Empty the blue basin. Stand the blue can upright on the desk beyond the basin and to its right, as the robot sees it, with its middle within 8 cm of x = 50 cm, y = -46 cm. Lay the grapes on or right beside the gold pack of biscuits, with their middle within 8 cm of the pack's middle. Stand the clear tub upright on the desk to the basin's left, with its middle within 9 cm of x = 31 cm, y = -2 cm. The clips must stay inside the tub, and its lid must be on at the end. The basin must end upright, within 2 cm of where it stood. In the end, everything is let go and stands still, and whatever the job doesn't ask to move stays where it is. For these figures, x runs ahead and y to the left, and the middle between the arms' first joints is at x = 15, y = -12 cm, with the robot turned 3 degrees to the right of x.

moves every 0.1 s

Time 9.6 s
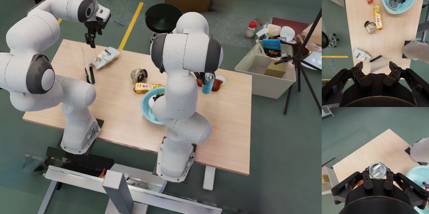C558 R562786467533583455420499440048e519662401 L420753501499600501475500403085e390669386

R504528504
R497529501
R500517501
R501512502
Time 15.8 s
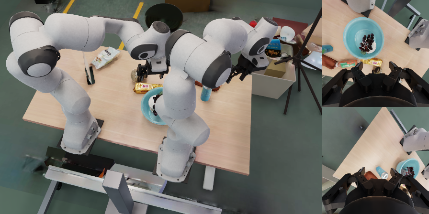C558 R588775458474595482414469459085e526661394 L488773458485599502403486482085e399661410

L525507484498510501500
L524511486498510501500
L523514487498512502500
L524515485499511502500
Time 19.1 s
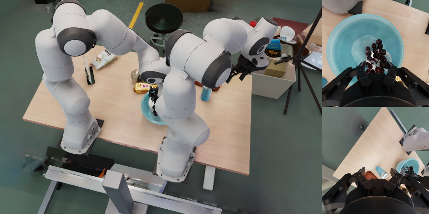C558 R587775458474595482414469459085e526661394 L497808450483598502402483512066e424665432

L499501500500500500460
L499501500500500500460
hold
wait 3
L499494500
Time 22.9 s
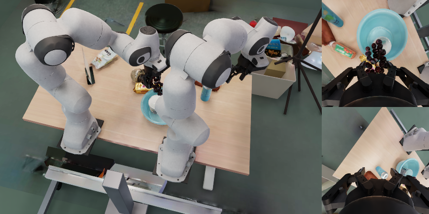C558 R587775458474595482414469459085e526661394 L489792466505599491432497427065e406661418

L493500511497483497490
L494499512497483497490
L493499512497483498490
L493499511497483498490
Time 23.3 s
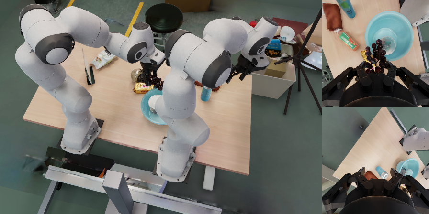C558 R587775458474595482414469459085e526661394 L486792471512599488453495412065e406661419

L493499510496483498490
L493500511496483497490
L493500511496483498490
L494500511496483498490
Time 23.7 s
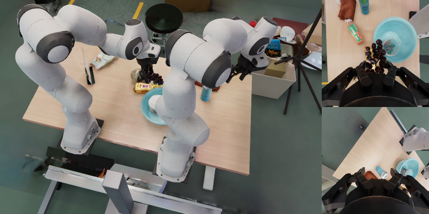C558 R587775458474595482414469459085e526661394 L484792476519597485477489403065e406661420

L494508511495484499490
L494516511495484498490
L496529508497490499490
L498533504499495499490
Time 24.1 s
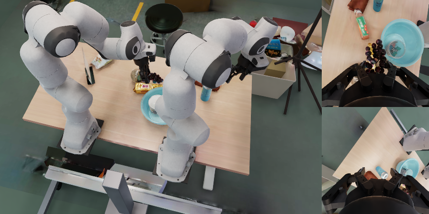C558 R587775458474595482414469459085e526661394 L482800479523596483495483402065e409661426

L500530502499497500490
L501516503
L501511502
L500512501
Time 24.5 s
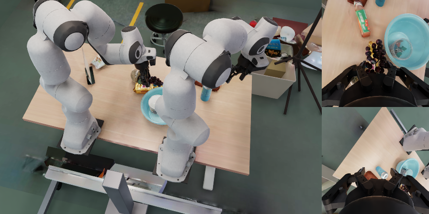C558 R587775458474595482414469459085e526661394 L482807480524595482497482402065e415663433

L499517500
L500513501
L502508501
L500506500
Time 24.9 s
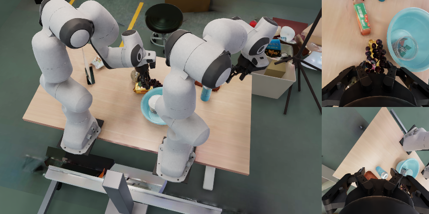C558 R587775458474595482414469459085e526661394 L482812480524596482497482402065e418664438

L500507500
L500506501
L501507501
L501507501
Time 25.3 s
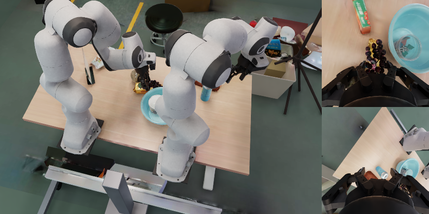C558 R587775458474595482414469459085e526661394 L482815480524596482497482402065e420665440

L500504500
hold
hold
hold
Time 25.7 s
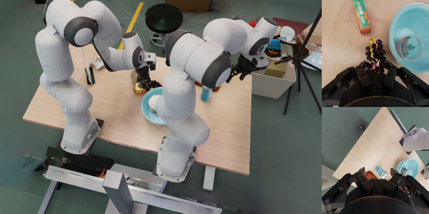C558 R587775458474595482414469459085e526661394 L482815480524595482497483402065e420666440

L499500500500500500514
L499500500500500500513
L500500500500500500513
L500500500500500500508
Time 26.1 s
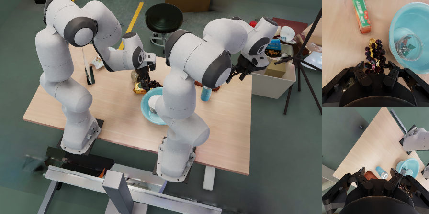C558 R587775458474595482414469459085e526661394 L482816480524596482497483402078e420666440

hold
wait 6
L499490501
L498481502
L497465501501500501507
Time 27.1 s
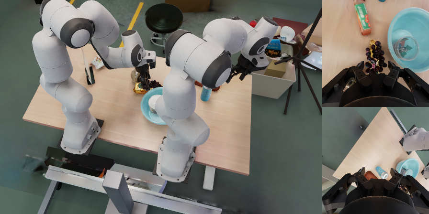C558 R587775458474595482414469459085e526661394 L482810480524596483497483402079e417664436

L495456499501501502507
L505469486504504506500
L514486476506506509500
L519500474506505509500
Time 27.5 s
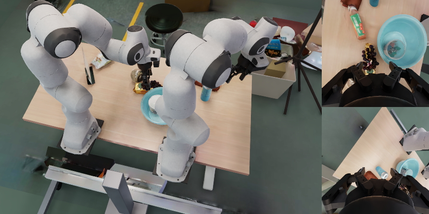C558 R587775458474595482414469459085e526661394 L485800473515598487492488401085e410661425

L518497478506505508500
L516495480506506509500
L517495478506505509500
L519495477505505509500
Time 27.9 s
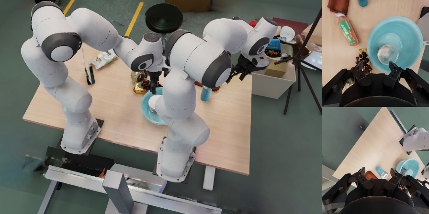C558 R587775458474595482414469459085e526661394 L493798464502600495484495401085e412662423

L518497478505506510500
L518497479505505510500
L519496478505505510500
L518495478505506510500
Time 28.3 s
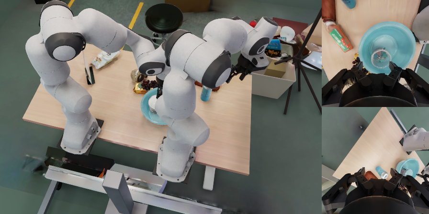C558 R587775458474595482414469459085e526661394 L500797454488599502476499403085e418663426

L519495478505505509500
L516500479505506511500
L513505483505507512500
L512506488504504509500
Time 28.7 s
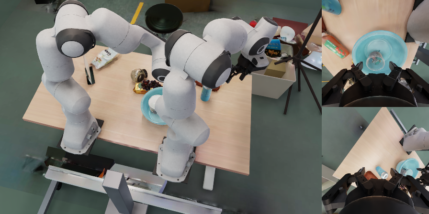C558 R587775458474595482414469459085e526661394 L506797445473596510467500406085e426666431

L505509495504503507500
L498512501503504507500
L499515499503504507500
L501511500502503505500
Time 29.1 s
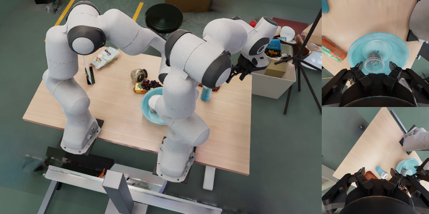C558 R587775458474595482414469459085e526661394 L506803443465593514461500408085e434670436

L501504502502501503500
L499503502502501502500
L499505502502501502500
L498508502501501502500
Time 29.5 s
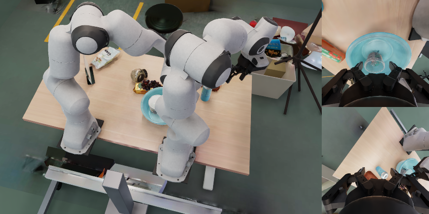C558 R587775458474595482414469459085e526661394 L505805443462591516460500408085e436671438

L499507503501501503500
L499506504502502503500
L500504502
hold
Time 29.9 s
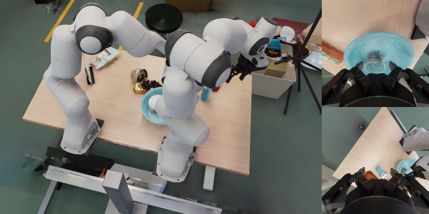C558 R587775458474595482414469459085e526661394 L505807444460590518458499409085e439673439

hold
hold
hold
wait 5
L497508502
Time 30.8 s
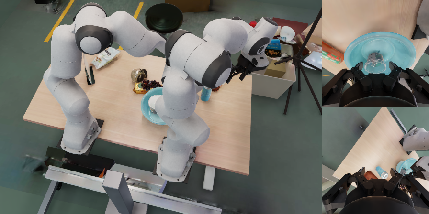C558 R587775458474595482414469459085e526661394 L505807444460590518458500409085e439673439

L493516504
L490525505
L490527506
L491523506
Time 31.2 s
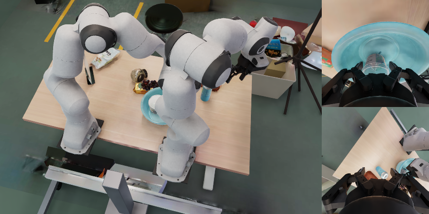C558 R587775458474595482414469459085e526661394 L500816447460590518458500409085e441675442

L492519505
L493514503
L493511503
L496506502500500500460
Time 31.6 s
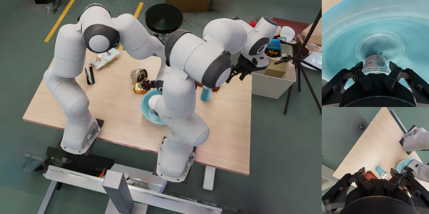C558 R587775458474595482414469459085e526661394 L497821448460590519458500409085e442676444

L499503501499500500460
L502501499499500500460
L501501499499499500460
L501501499499499500460
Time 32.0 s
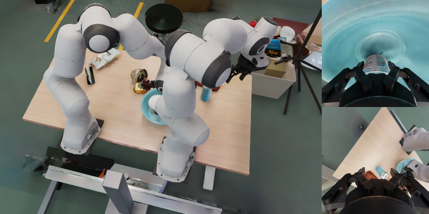C558 R587775458474595482414469459085e526661394 L497821449460590518459500409076e442676444

L501501499499500500460
L501501499
L501501499
L501501499
L501501499
L501491499
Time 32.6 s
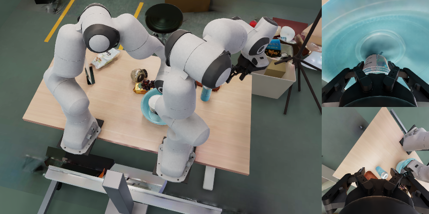C558 R587775458474595482414469459085e526661394 L497821448460590518458499409076e441676443

L501481499
L500460500
L498447501
L497446500
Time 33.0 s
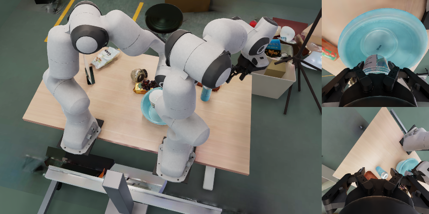C558 R587775458474595482414469459085e526661394 L498805448460590518458500409076e434670437

L497454500
L497477500
L498493501
L498502500
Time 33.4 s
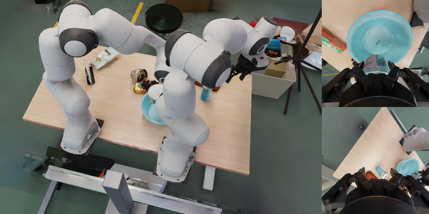C558 R587775458474595482414469459085e526661394 L497797448460590518458499409076e428666432

hold
L500497501
L500497501
L500497501
L499498501
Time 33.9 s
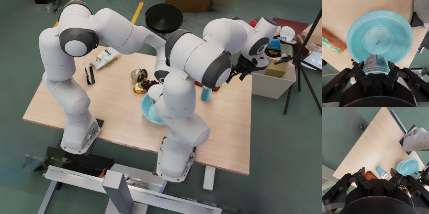C558 R587775458474595482414469459085e526661394 L497797448460590517458499409076e428666432

hold
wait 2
L493500501501495499490
L486500502501491497490
L478500503499487496490
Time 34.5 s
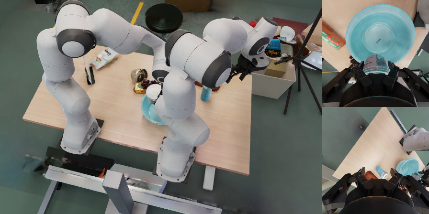C558 R587775458474595482414469459085e526661394 L494797449460590515467501405076e425665430

L475500503499484496490
L474500503499483497490
L475500502499484497490
L474500502499483497490
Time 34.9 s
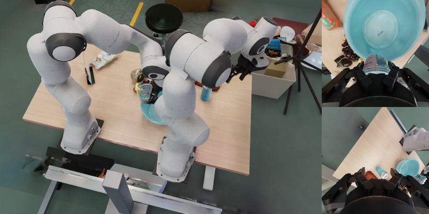C558 R587775458474595482414469459085e526661394 L483797450461592504492501400076e417663424

L474500503499483497490
L474500503499483498490
L475500502499483499490
L475500502499483499490
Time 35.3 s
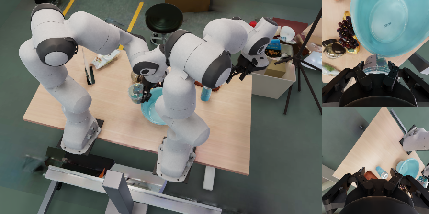C558 R587775458474595482414469459085e526661394 L472797451463593493518500402076e410661419

L475499503499483499490
L474499503499483500490
L474499503498483501490
L475500502498483501490
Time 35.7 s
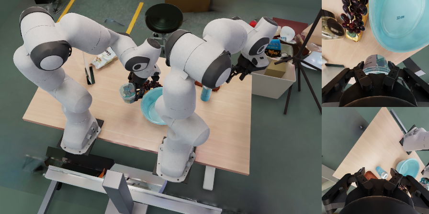C558 R587775458474595482414469459085e526661394 L461797453466592483543499410076e405661414

L475499504498483501490
L475500503499484502490
L475501503498484502490
L479514502498486502490
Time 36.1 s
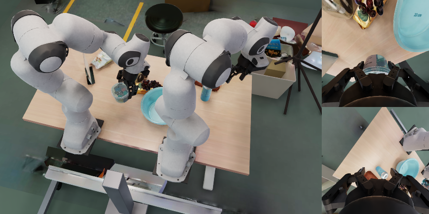C558 R587775458474595482414469459085e526661394 L450797454468591473564499423076e402661412

L481526502499488502490
L490524501500492502490
L496525501500497501490
L501525502500499500490
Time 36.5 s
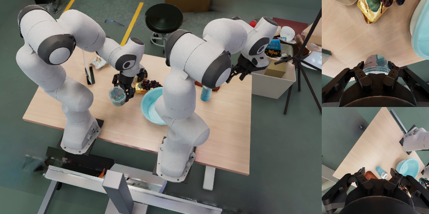C558 R587775458474595482414469459085e526661394 L446806454469590469571500429076e406661418

L499530501
L499518502
L500511502
L501511501
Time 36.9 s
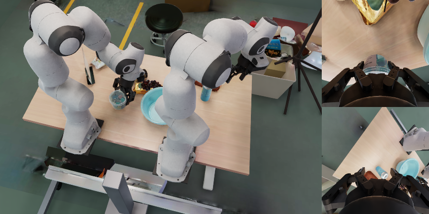C558 R587775458474595482414469459085e526661394 L446815454469590469571500429076e412662428

L500515500
L500514500
L501508502
L501506501
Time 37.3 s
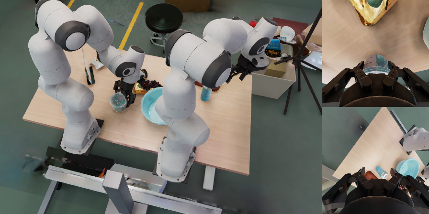C558 R587775458474595482414469459085e526661394 L446820454469590469571500429076e416663434

L500506501
L500508501
L500508501
L500507501
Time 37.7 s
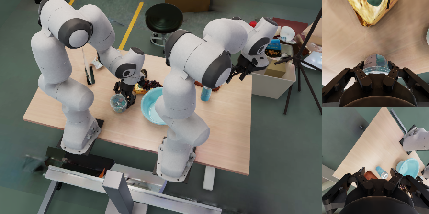C558 R587775458474595482414469459085e526661394 L446822454469590469571500429076e417664437

L500504501
L500502501
L500502501
L500502501
L500502501
L500502501
L500502501
L500502501
L500502501500499500514
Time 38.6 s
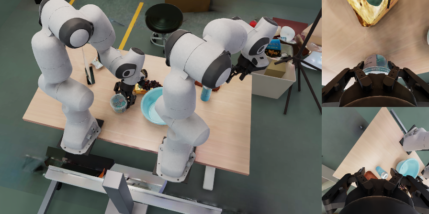C558 R587775458474595482414469459085e526661394 L446822454469590469571500429076e417664438

L500502501500499500509
L500502501500499500509
hold
hold
